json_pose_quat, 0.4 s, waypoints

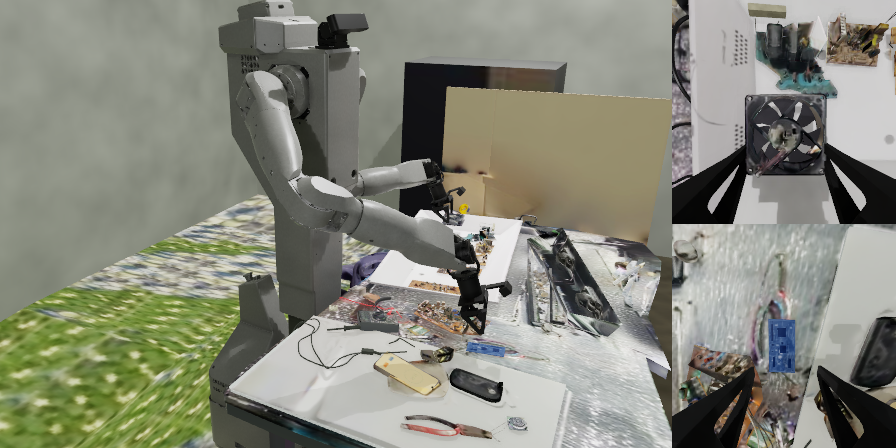R 651 -100 84, 33 9 -94, 28 -96 0, 74. L 218 663 82, 41 10 -90, 22 -98 -1, 78. Base. Head 0 68. Camera 1116 -1491 888, -53 78 -34, 83 56 0
{"right": {"position": [0.651, -0.100, 0.084], "rotation": [0.023, -0.975, -0.140, -0.172], "gripper": 0.074}, "left": {"position": [0.218, 0.663, 0.082], "rotation": [0.030, -0.970, -0.107, -0.216], "gripper": 0.078}, "base": [0.000, 0.000, 0.000], "head": [0.000, 1.181]}

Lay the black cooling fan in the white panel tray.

{"right": {"position": [0.659, -0.099, 0.075], "rotation": [0.026, -0.975, -0.139, -0.173], "gripper": 0.075}, "left": {"position": [0.216, 0.658, 0.073], "rotation": [0.031, -0.970, -0.100, -0.219], "gripper": 0.038}, "base": [0.000, 0.000, -0.001]}
